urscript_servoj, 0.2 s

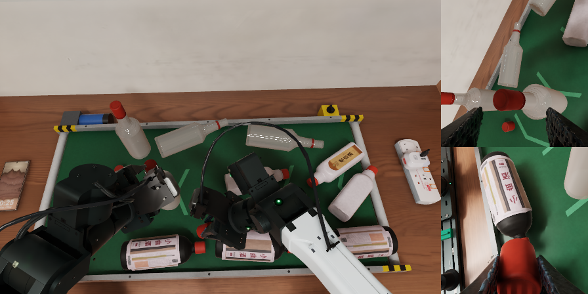R joints 31 83 68 -52 -38 -36, 225 4 201, -6 68 -74, 95 -18 -24, 28. L joints -28 63 72 -49 -4 44, 292 113 319, 72 -29 -64, -69 -45 -57, 54. Camera 78 -37 843, 48 1 -88, -1 -100 -2
servoj([0.5432, 1.4573, 1.1825, -0.9077, -0.6591, -0.6264]) # right
rq_move(180) # right
servoj([-0.4950, 1.1021, 1.2611, -0.8481, -0.0634, 0.7608]) # left
rq_move(110) # left

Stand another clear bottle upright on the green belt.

servoj([0.5284, 1.4094, 1.1917, -0.9388, -0.5661, -0.7591]) # right
rq_move(255) # right
servoj([-0.4378, 1.2893, 1.4432, -0.9136, -0.0340, 0.8047]) # left
rq_move(100) # left
